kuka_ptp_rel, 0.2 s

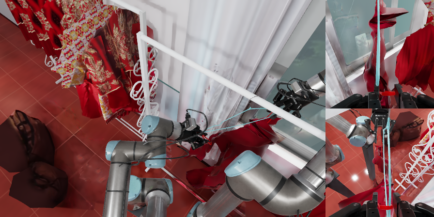R joints 73 -69 34 -29 -73 32, 495 -180 1625, -31 41 -86, 80 60 0, 29. L joints -63 -41 -129 -89 37 -104, 329 27 1486, 46 -66 -59, -82 -57 0, 29. Camera -127 -2 2360, 48 26 -83, 48 -88 0

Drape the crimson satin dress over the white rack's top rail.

R: GRIP(0.3)
L: PTP_REL {A1 -0.04, A2 -0.04, A3 -0.02, A4 0.07, A5 0.00, A6 -0.04}
L: GRIP(0.4)
